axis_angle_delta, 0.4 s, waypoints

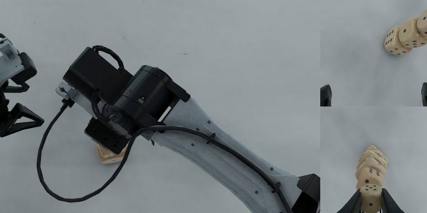R 250 24 214, 13 20 -97, 83 -56 -1, 19. L 309 178 150, 2 -69 -72, -84 -40 36, 92. Camera 48 7 972, 29 -9 -95, -2 -100 9

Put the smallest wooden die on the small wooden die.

right position: -0.3 -0.1 0.4; rotation: 0.73 -0.58 -0.35 1.0; gripper: 0.0
left position: 0.0 0.0 -0.1; rotation: 0.14 -0.89 -0.43 0.3; gripper: 9.3
